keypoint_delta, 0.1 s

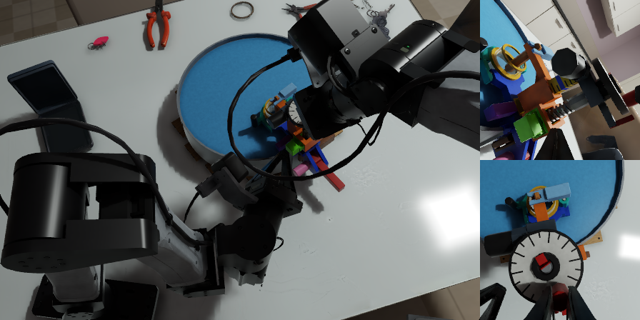R 80 525 358, -16 87 46, 91 -6 42, 12. L 23 599 317, 32 5 95, 52 -84 -13, 0. Camera 737, -6 88 47, 100 7 0

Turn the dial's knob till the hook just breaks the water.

R479500515492498497482502494 L500500500500500500500500500
